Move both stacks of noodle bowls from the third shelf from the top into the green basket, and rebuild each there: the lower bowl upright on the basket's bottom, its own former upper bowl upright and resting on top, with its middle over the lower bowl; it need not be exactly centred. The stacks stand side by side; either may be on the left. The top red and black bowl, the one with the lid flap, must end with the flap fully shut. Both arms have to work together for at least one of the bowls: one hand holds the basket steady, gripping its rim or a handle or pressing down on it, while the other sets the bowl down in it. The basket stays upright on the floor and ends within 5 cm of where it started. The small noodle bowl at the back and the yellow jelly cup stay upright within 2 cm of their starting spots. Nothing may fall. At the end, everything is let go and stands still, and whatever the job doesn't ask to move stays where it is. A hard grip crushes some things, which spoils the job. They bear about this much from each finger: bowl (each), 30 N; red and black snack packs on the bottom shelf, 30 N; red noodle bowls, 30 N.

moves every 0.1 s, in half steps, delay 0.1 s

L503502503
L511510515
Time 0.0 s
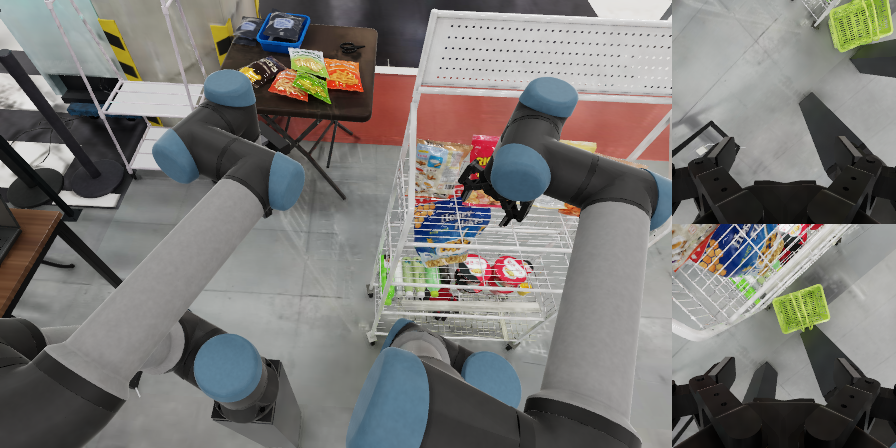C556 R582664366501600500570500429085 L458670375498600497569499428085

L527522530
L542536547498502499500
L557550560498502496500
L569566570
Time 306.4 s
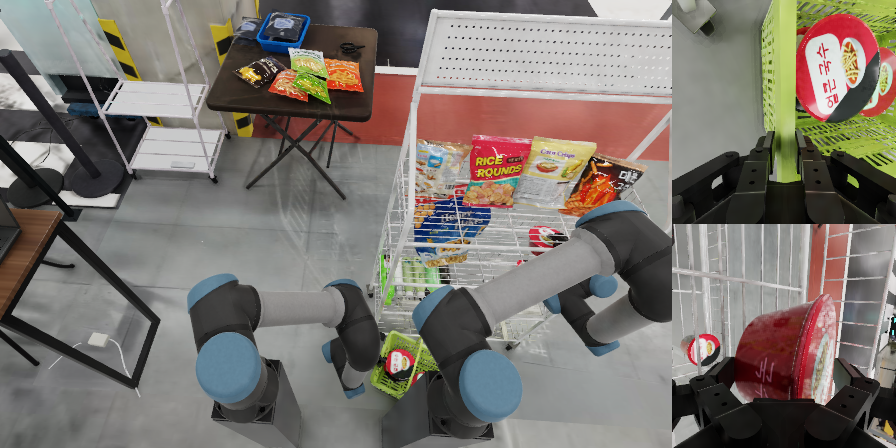C556 R697792422499561579500421561085 L553919350533593483583463458017

hold
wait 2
R500498500500500497495
R500498500500500497495
R500498500500500497491
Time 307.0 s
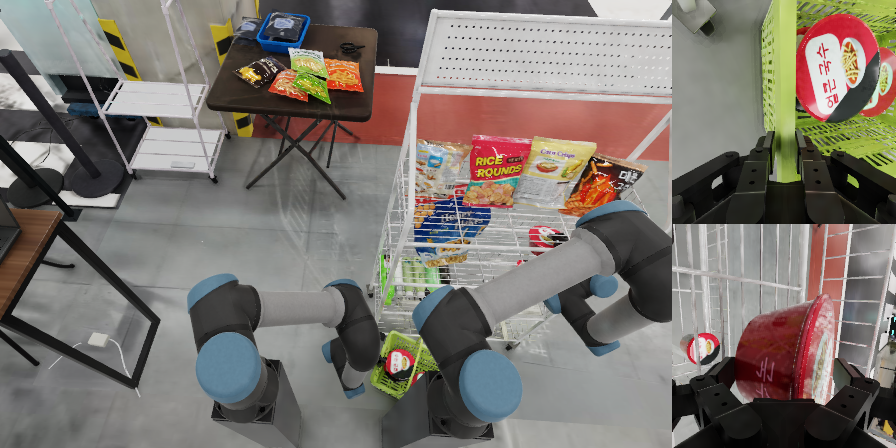C556 R698791422499561579500421561082 L553919350533593483583463458017

hold
R499498502500500500492
hold
R500498500500500500488
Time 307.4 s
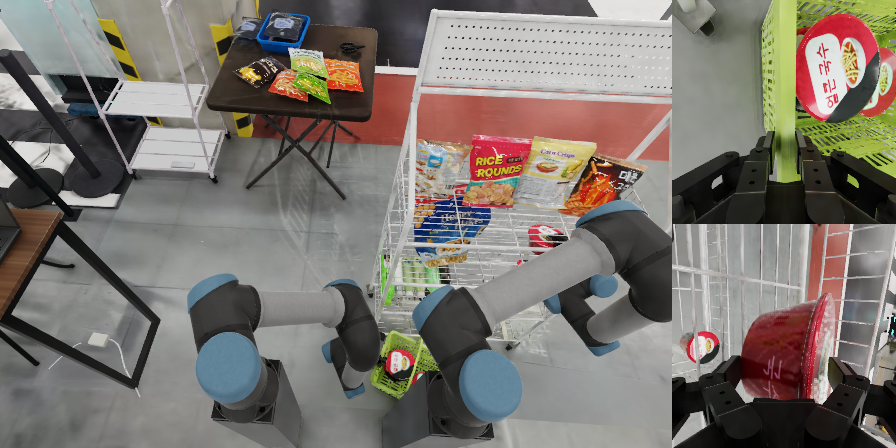C556 R698791422499561579499421561072 L553919350533593483583463458017

R498498499500500500491
R498498499500500500472
R500500500500500500473
R500500500500500500473
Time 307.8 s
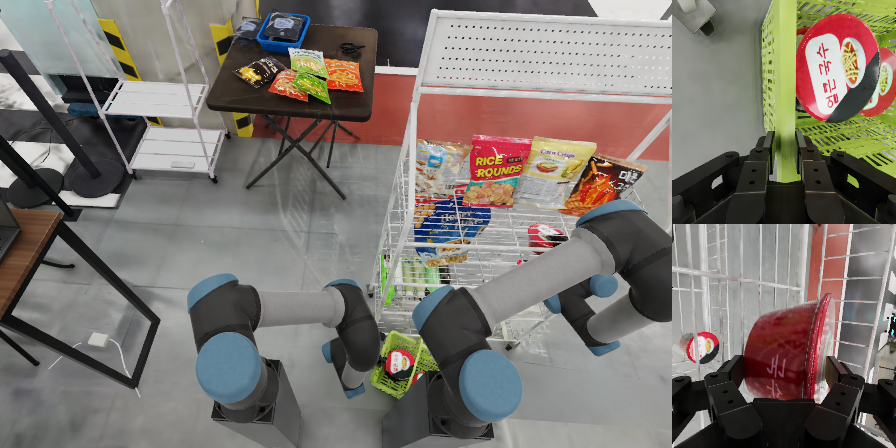C556 R698791422499561579499421561070 L553919350533593483583463458017

R500500500500500500473
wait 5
R500498500
R501496498
R501490493
R499488489
R500484484
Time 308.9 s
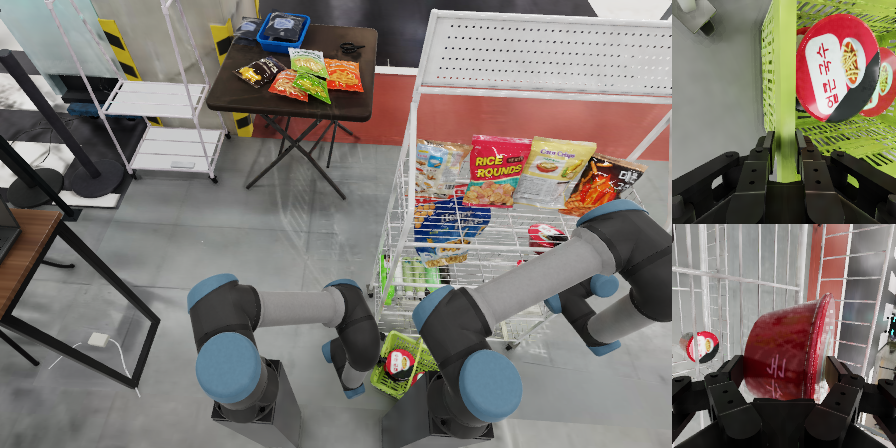C556 R697790421499561579499421561070 L553919350533593483583463458017

R501486483
R502490488
R502496494
R501498498
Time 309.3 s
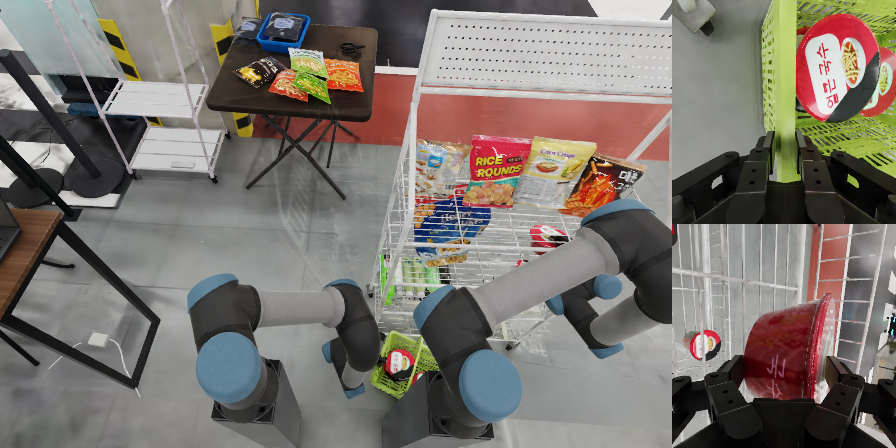C556 R697788419499561579499421561070 L553919350533593483583463458017

hold
R502494488498500499490
R507480457496500499490
R510464410490500497490
R505446364487502497490
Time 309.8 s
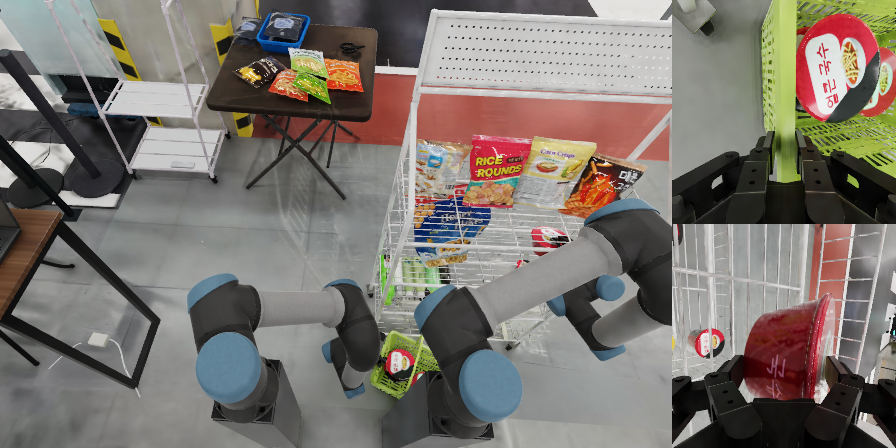C556 R698786415500563578499422563070 L553919350533593483583463458017

R489436333484500494490
R465428316484500497490
R435426312484496497490
R407428320486496501490
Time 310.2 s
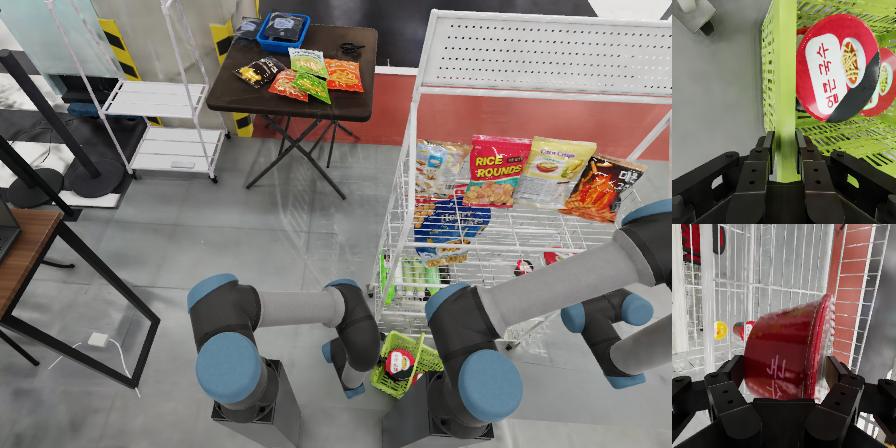C556 R694774385501570572497428570070 L553919350533593483583463458017

R383434339489494501490
R375444369492494504490
R378454400495494503490
R398466432496496502490
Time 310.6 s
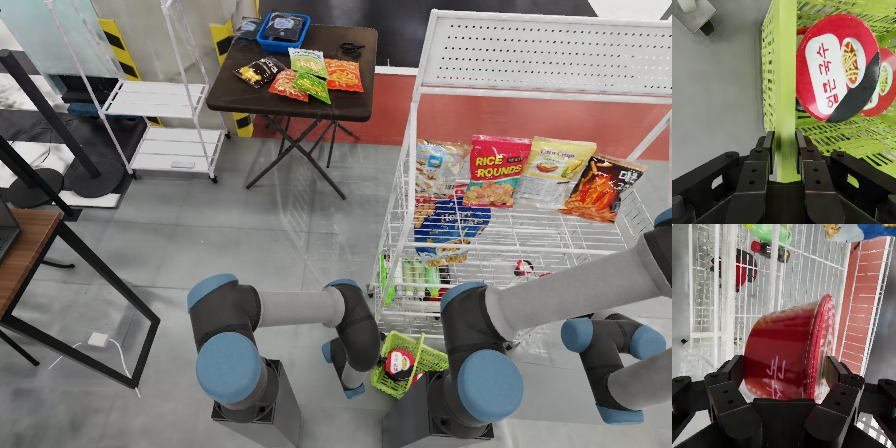C556 R671762355497575567495433574070 L553919350533593483583463458017

R432480460
R470492483
R494498495
hold
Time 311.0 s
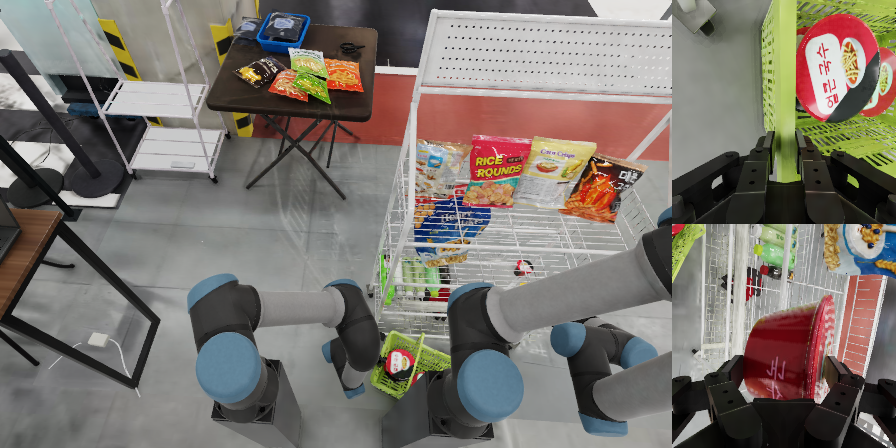C556 R663759350496575566494434575070 L553919350533593483583463458017

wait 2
R500508500499496502490
R506526499497490500490
R510552500493480499490
R514584501490470497490
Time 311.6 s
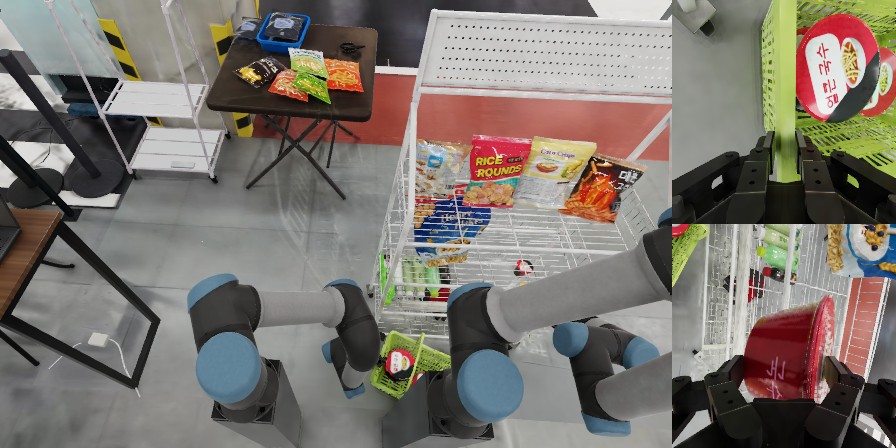C556 R664763350493576564490435576070 L553919350533593483583463458017

R515614504487458497490
R513642506487448497490
R505666507486438499490
R494690508486430499490
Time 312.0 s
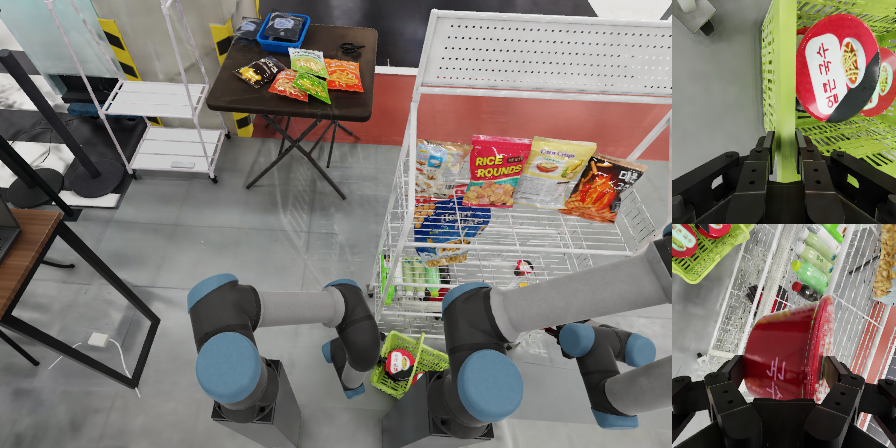C556 R667786351477582553466442574070 L553919350533593483583463458017

R476710507487424500490
R459728505489418501490
R438736500492414504490
R420742494495410506490
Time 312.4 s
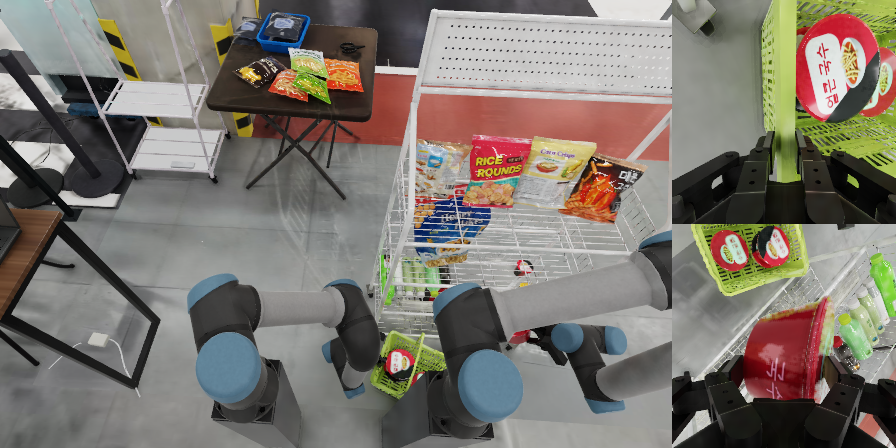C556 R663820352459585533436447556070 L553919350533593483583463458017

R402738484497410510490
R387732474499412514490
R374718464499414517490
R368702453500418518490
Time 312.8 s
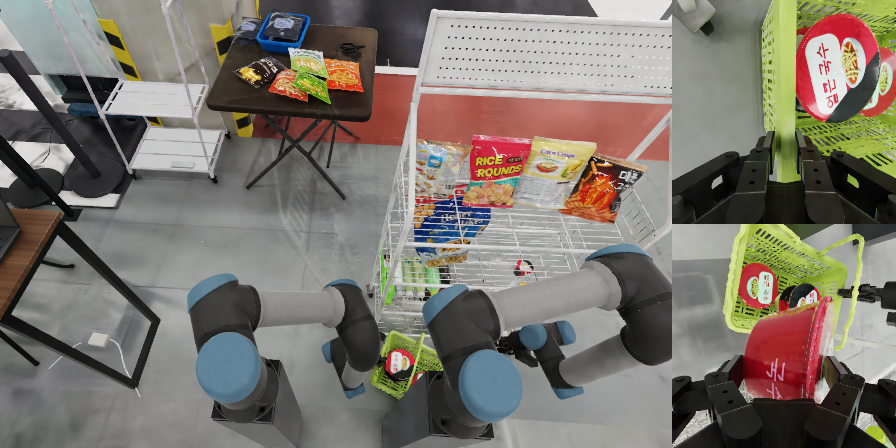C556 R647862349443582503419444515070 L553919350533593483583463458017

R367680445502424520490
R373654440502434523490
R385628442501442521490
R404600447500452518490
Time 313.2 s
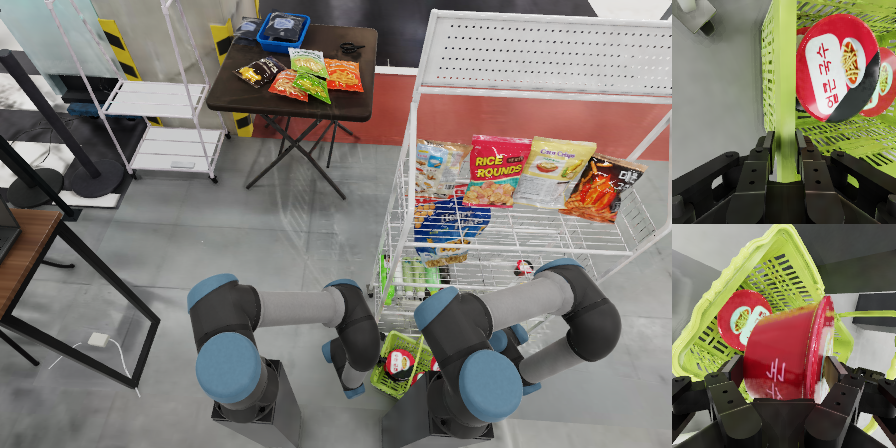C556 R623897338438574473430433475070 L553919350533593483583463458017

R423574458501464514490
R449544471501480508490
R471520484501490506490
R488506493
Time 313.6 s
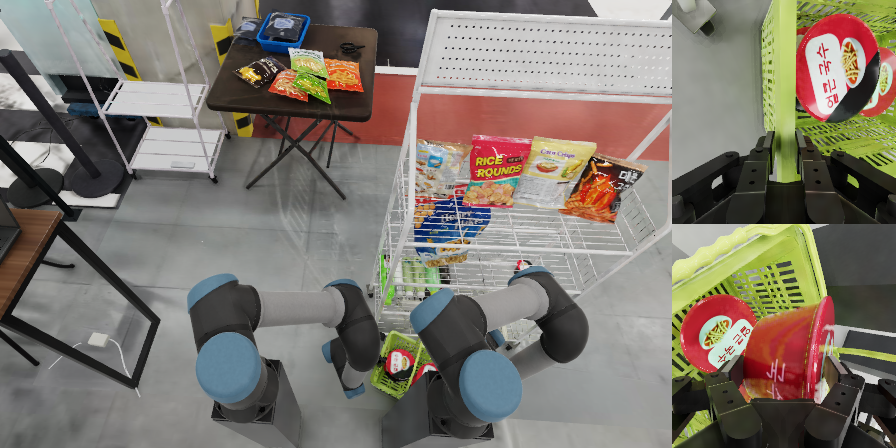C556 R614906333439571464439430464070 L553919350533593483583463458017

R493502496
R490502497
R490502497
R490502497
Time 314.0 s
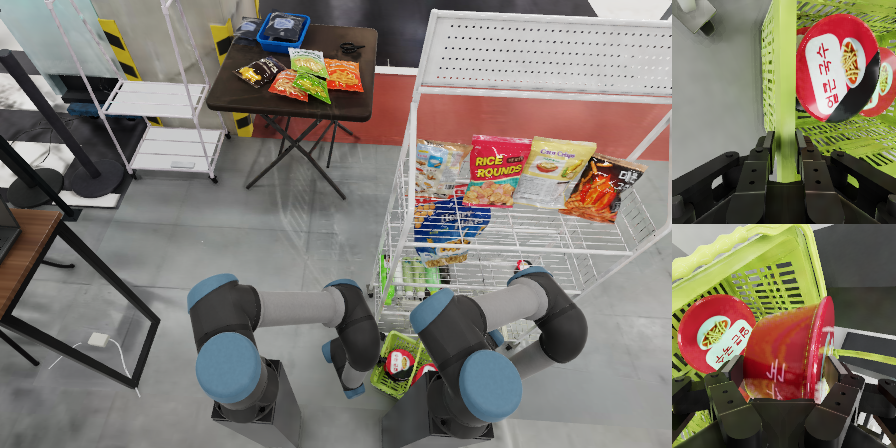C556 R613906333439571464440429463070 L553919350533593483583463458017

R494502498
R496502499
hold
hold
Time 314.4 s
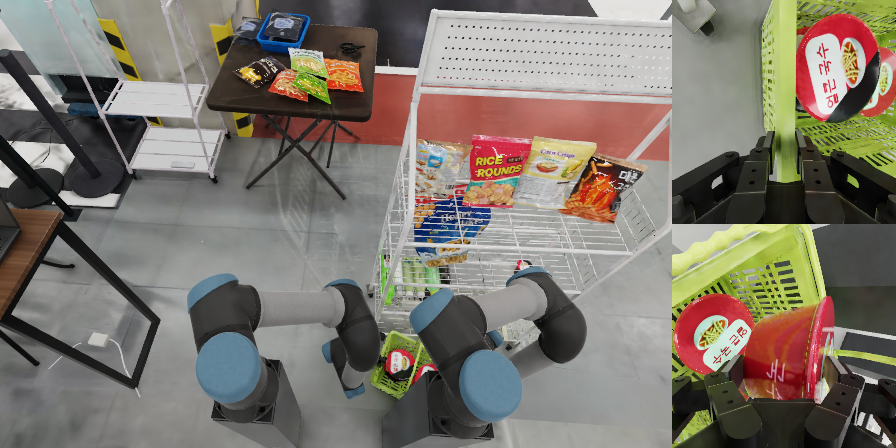C556 R612906332439570463440429463070 L553919350533593483583463458017

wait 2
R500510500501502496490
R502522501504504493490
R502530501505504491490
R503532500505502494490
R501532498505500494490
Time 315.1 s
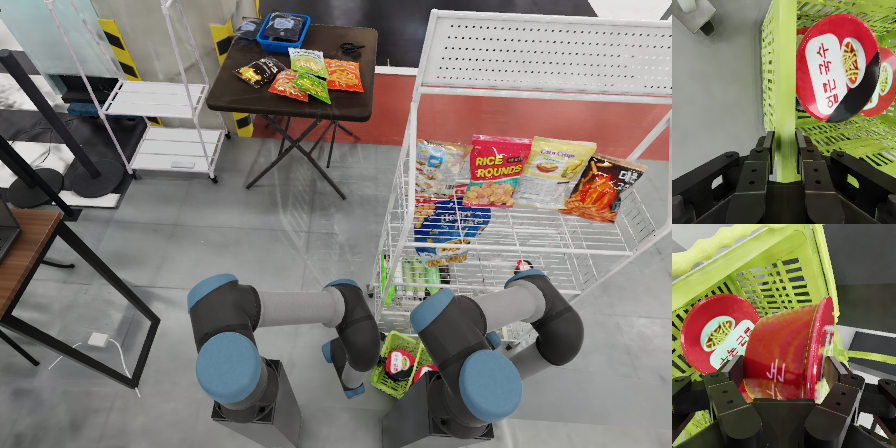C556 R612910332441573466437432463070 L553919350533593483583463458017

R501534498505500494490
R501532498502500494490
R501532498502500494490
R501532498
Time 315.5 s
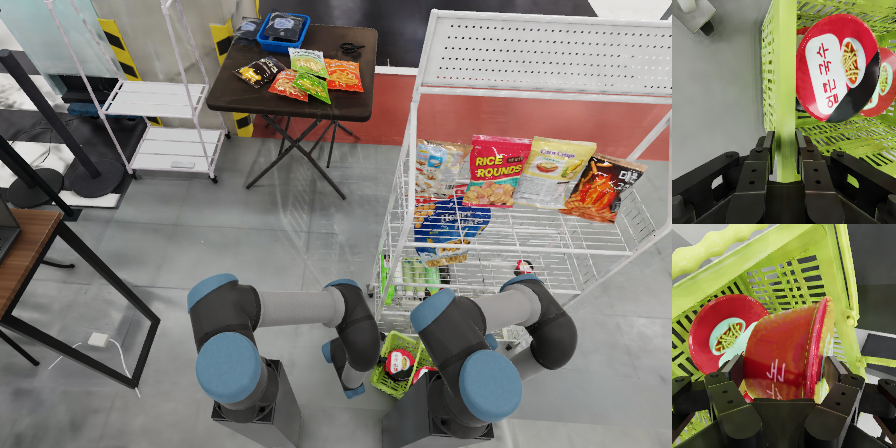C556 R612917332444576467434435461070 L553919350533593483583463458017

R501532498504500495490
R503532497
R503530497504498495490
R501522498
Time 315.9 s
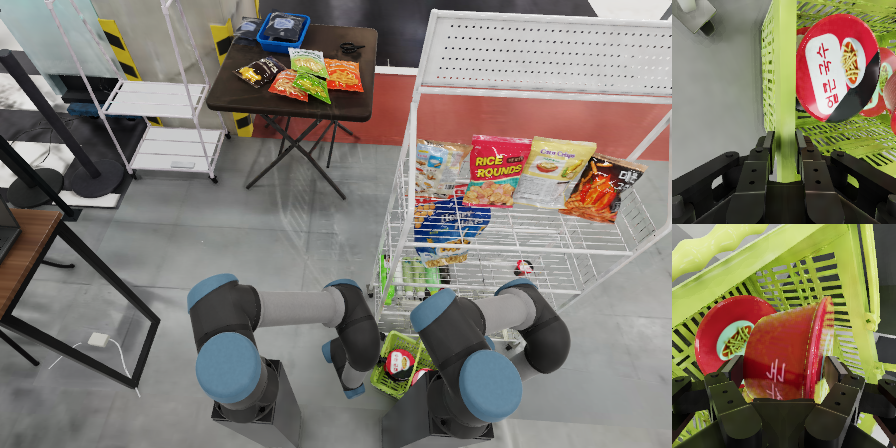C556 R612923332446578468433438460070 L553919350533593483583463458017

R501518498
R501518498
R503520500
R503520500
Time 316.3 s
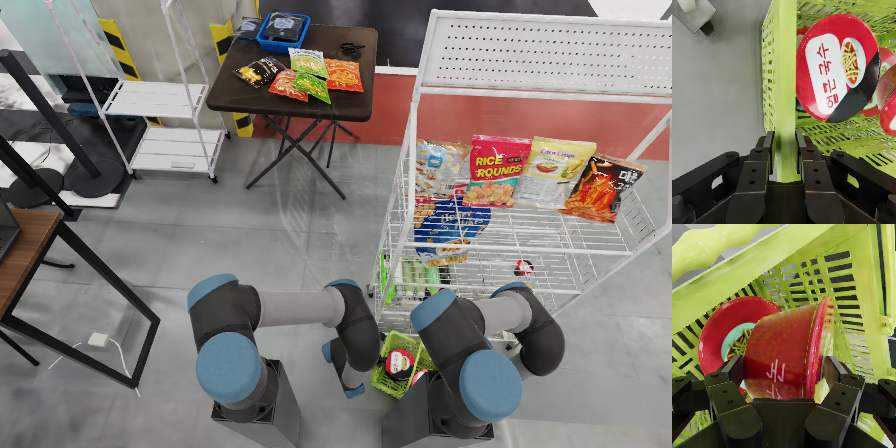C556 R612926331447579468433438459070 L553919350533593483583463458017

R503518500501500498490
R501518498
R501510498
R503504500
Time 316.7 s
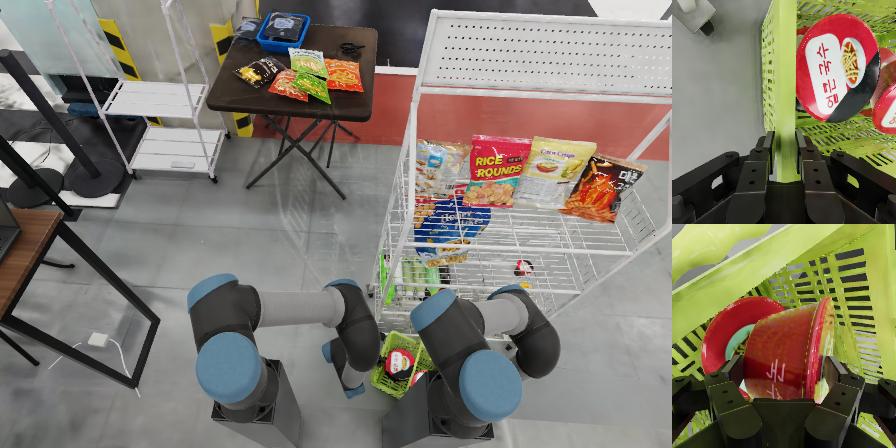C556 R612929331448579469432439459070 L553919350533593483583463458017

hold
R503500500500500500514
hold
hold
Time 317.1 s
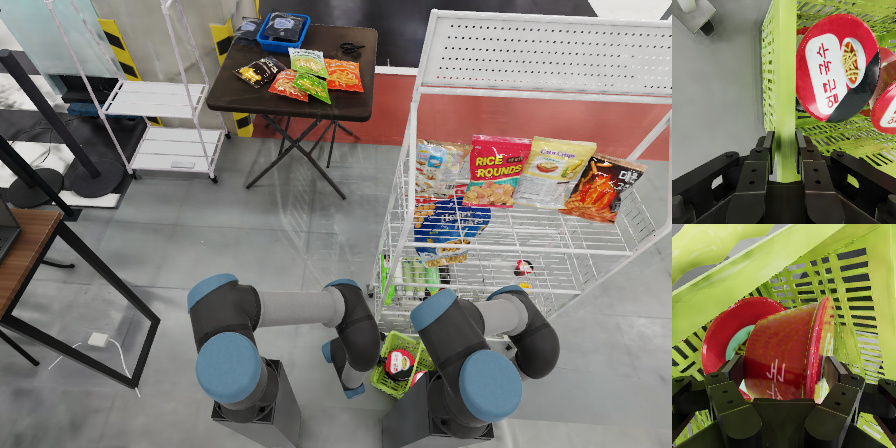C556 R612929331448579469432439459073 L553919350533593483583463458017

R502500501500500500496
R502500501500500500490
R500500500500500500491
hold
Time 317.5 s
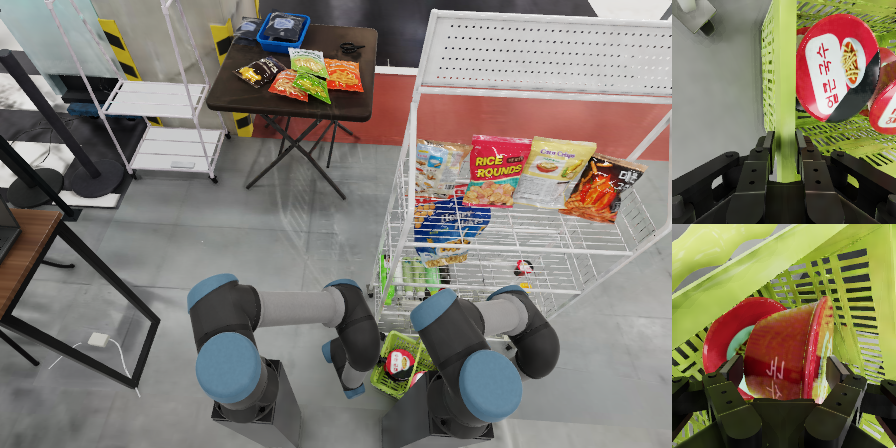C556 R612929331448579469432439459073 L553919350533593483583463458017

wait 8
R498502499
R497502497500500500505
R495502496500500500505
R495502496501500498508
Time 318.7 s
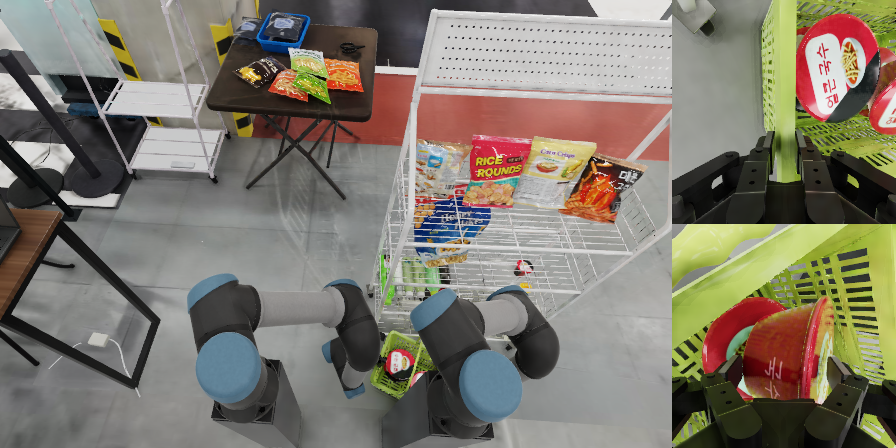C556 R612929331448579469432439459078 L553919350533593483583463458017

R494502495
R493504496500500497507
R493502496
R496504499501500496500
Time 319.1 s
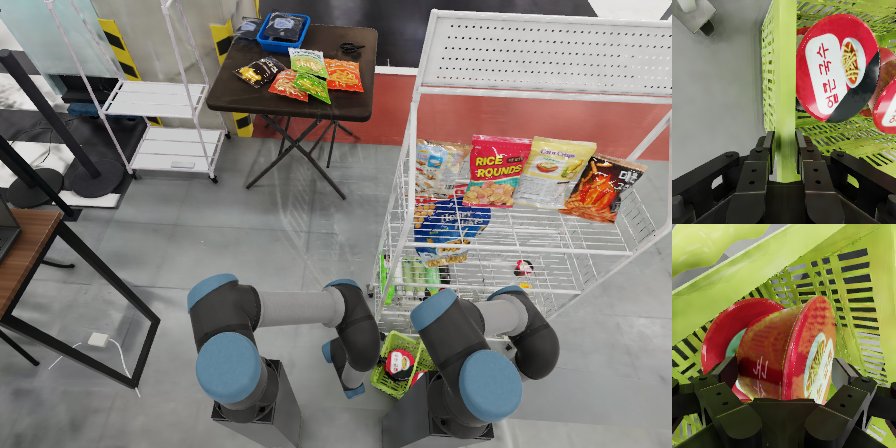C556 R612929331449580469431440459083 L553919350533593483583463458017

R500504500505500494500
R503504503506500492500
R503504503505500494500
hold
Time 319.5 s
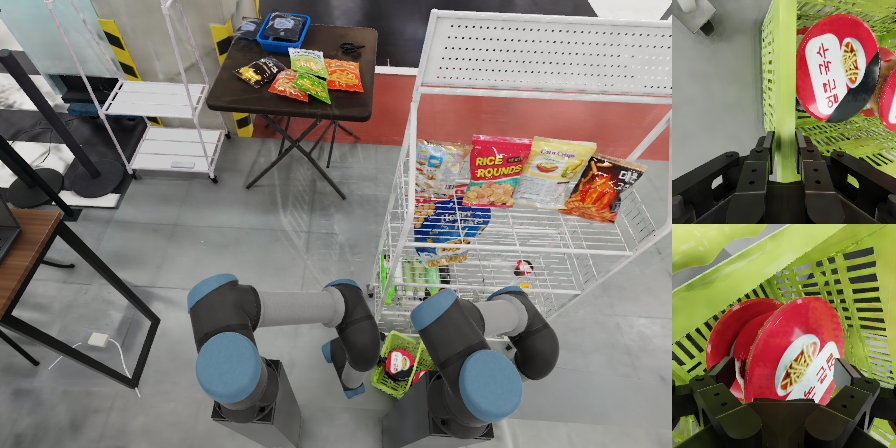C556 R612930331452583471429444457085 L553919350533593483583463458017

R502502501504500495500
R502502501
R502502501504500495500
R503502503504500495500
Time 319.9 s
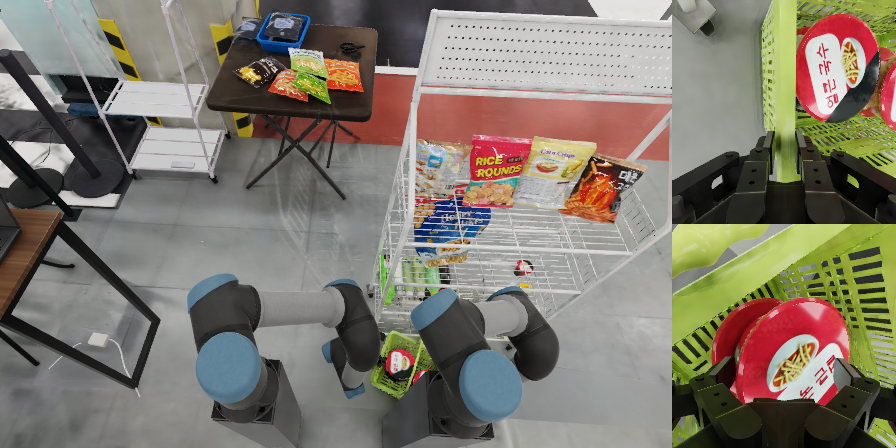C556 R613930332455585472428447456085 L553919350533593483583463458017

R500502503502500494500
R500502503504500495500
R500504503504500495500
R502504501
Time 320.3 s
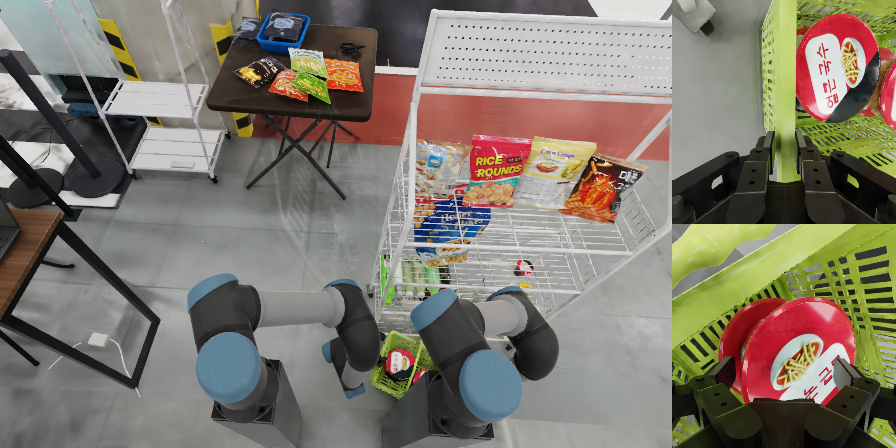C556 R614931332458587474426451455085 L553919350533593483583463458017

R502504501502500494500
hold
R499502502
R499502502503500497500
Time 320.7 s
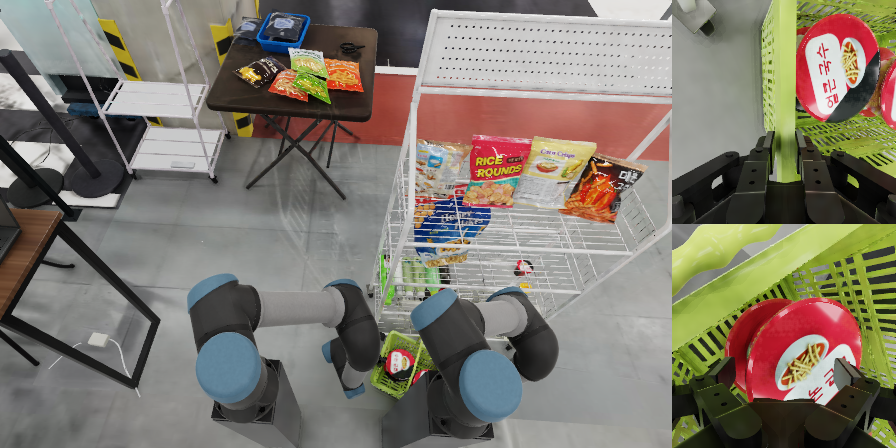C556 R615931332460588475424453454085 L553919350533593483583463458017

R500504503
hold
hold
R496500499
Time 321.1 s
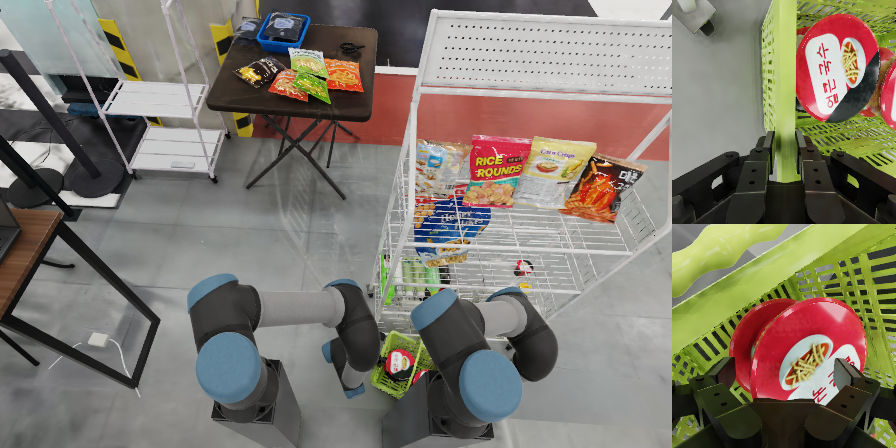C556 R615931333462589476424455454085 L553919350533593483583463458017

R496500499
hold
hold
hold
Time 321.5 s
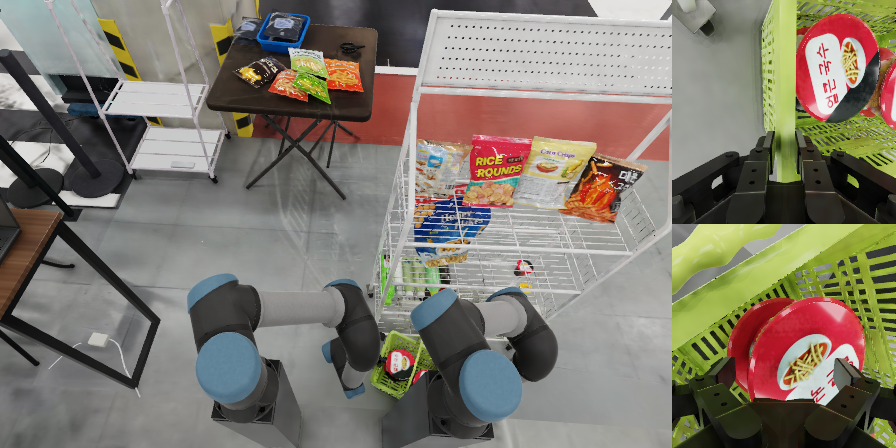C556 R615931333462589476424455454085 L553919350533593483583463458017

R502488501 L498500499500500500526
R505478504 L498500499500500500526
R508470506501500498500 L498500499500500500526
R512468507 L500500500500500500516
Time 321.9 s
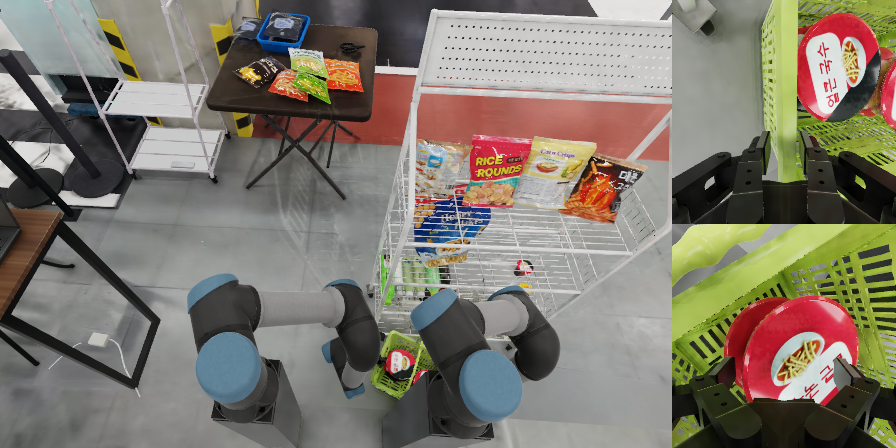C556 R615929333461589476424455454085 L552919350533593483583463458032

R512466507
R512466507503500497500
R512466507
R513470506
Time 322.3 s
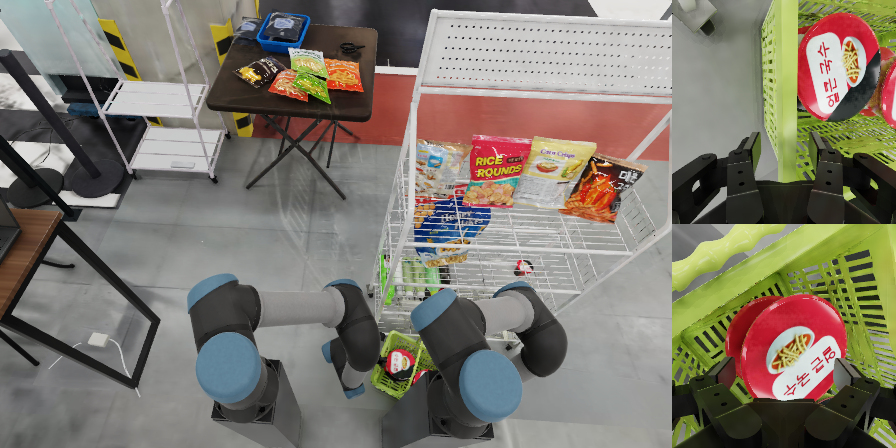C556 R615923334462590477423456453085 L552920350533593483583463458043

R515468507
R515468507
R515464507
R513466506
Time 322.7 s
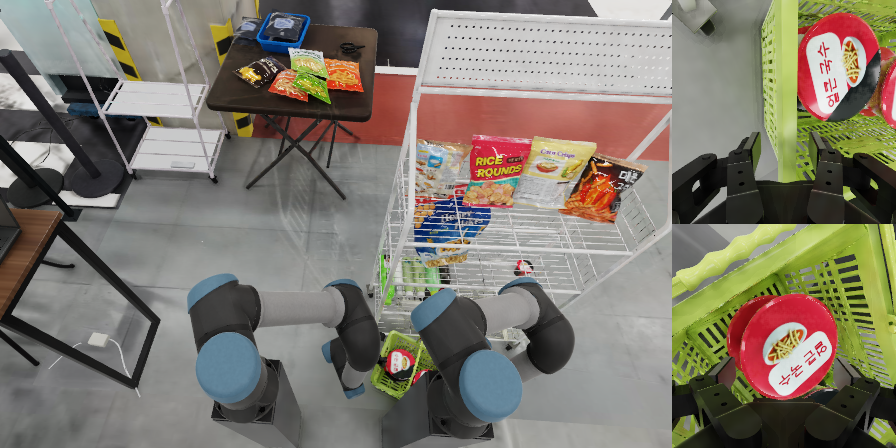C556 R616918334462590477423456453085 L552919350533593483583463458043

R513468506501500496500
R515454507 L493484502
R516436508 L486468501
R518422510 L479448503
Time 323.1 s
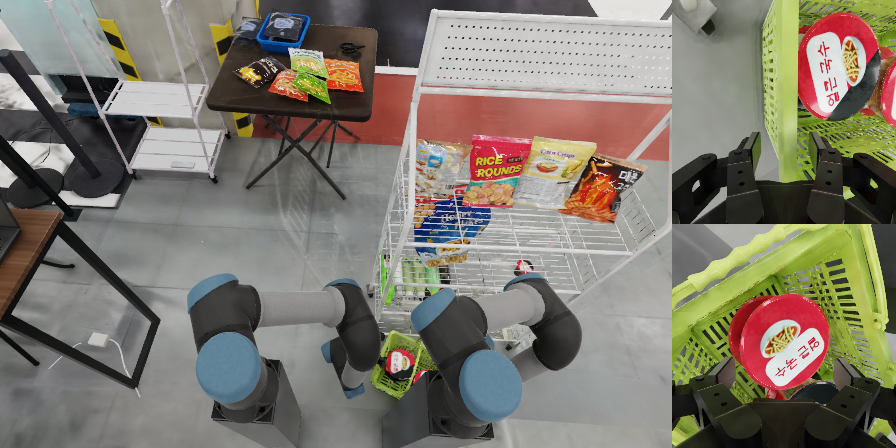C556 R617911335463590478423457453085 L551918350533593483583463458043

R519420508 L479440503
R519426508 L476432507
R518430507 L476428507
R513456506 L486452507
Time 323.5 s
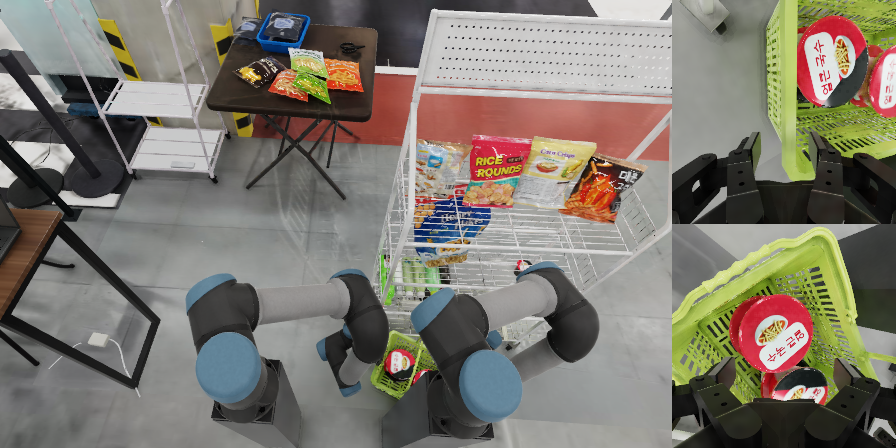C556 R619898335464590478423457453085 L547908350533593483583463458043

R509478505 L497478503
R507498504 L506498502
R507498504 L503498503
R507498504
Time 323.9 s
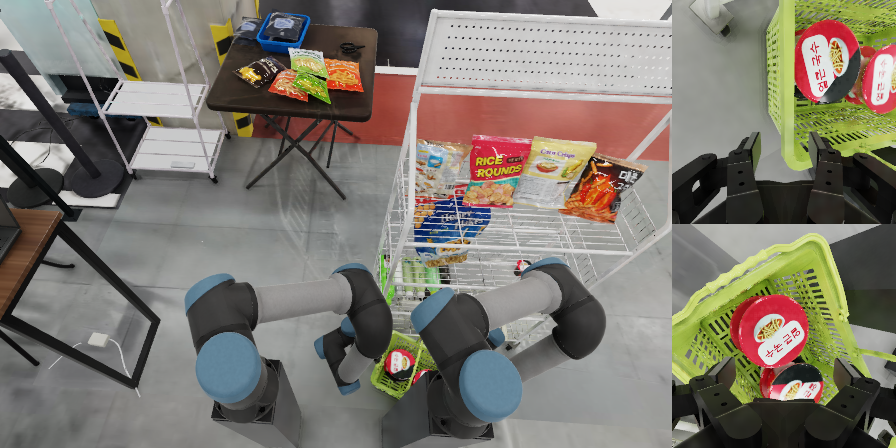C556 R620894336464591478423457453085 L545904351533593483583463458043

R506498502 L503498503
R504498501 L503498500
hold
hold
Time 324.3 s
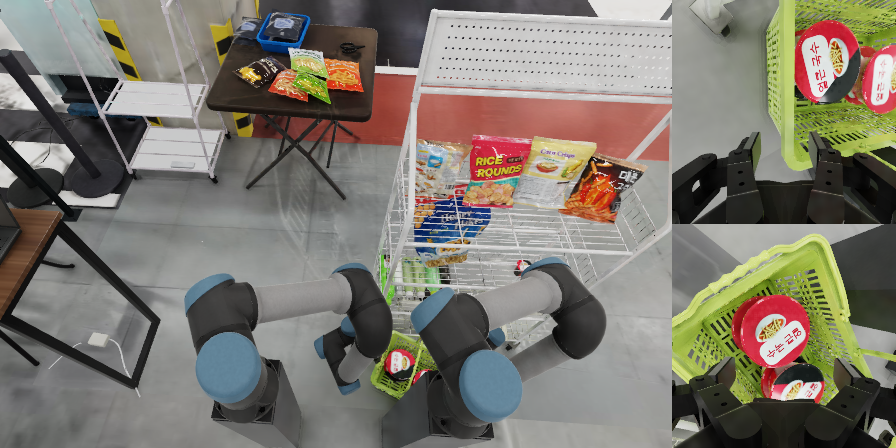C556 R620894336464591478423458453085 L545904351533593483583463458043

hold
hold
hold
hold
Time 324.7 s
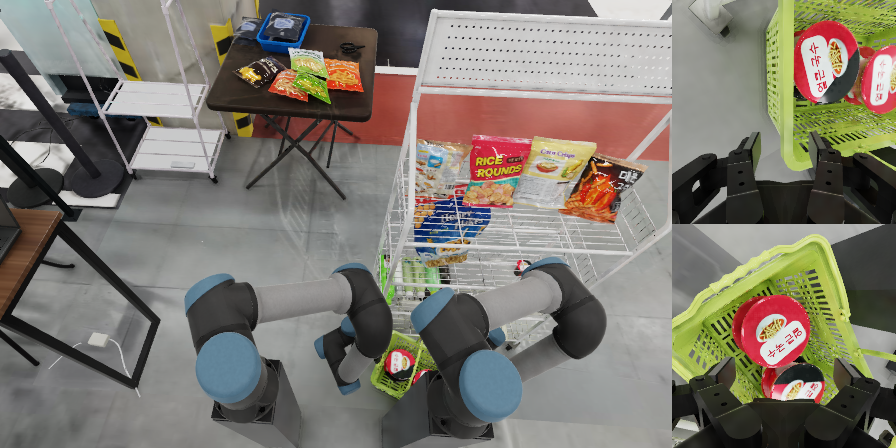C556 R620894336464591478423458453085 L545903351533593483583463458043

hold
hold
hold
hold
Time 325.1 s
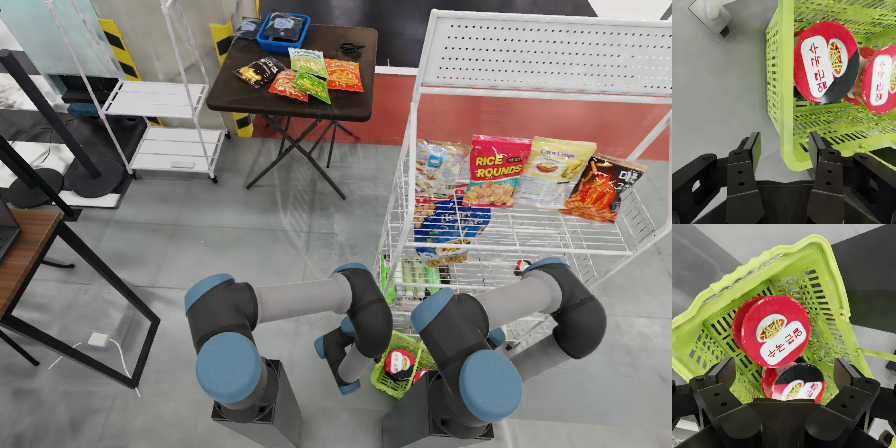C556 R620894336464591478423458453085 L546903351533593483583463458043

hold
hold
hold
hold
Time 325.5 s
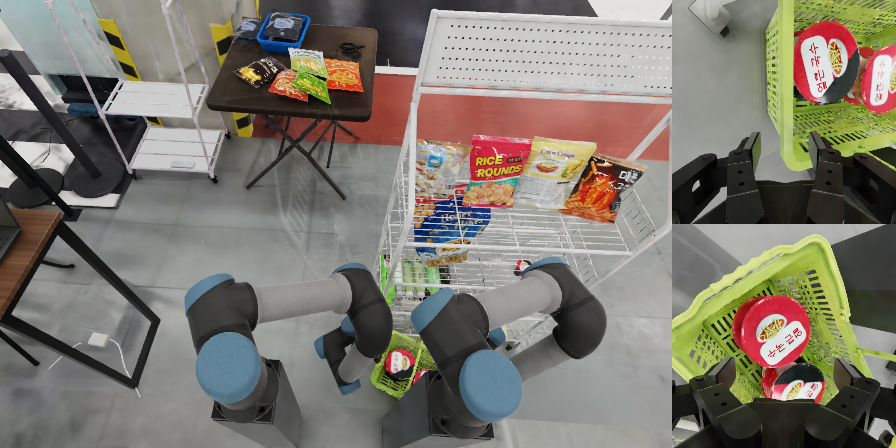C556 R620894336464591478423458453085 L546903351533593483583463458043

done
